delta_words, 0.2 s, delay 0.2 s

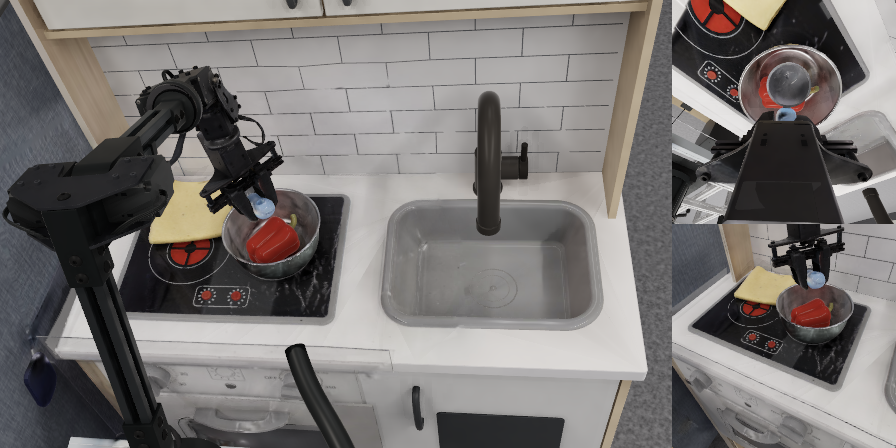R -184 631 563, 17 97 -15, 75 -3 66, 22. Camera 794, -11 76 63, 99 15 0

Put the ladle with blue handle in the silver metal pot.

R right 3 down 20 away 3 tipnear 2 ccw 1 tipright 1 close 19
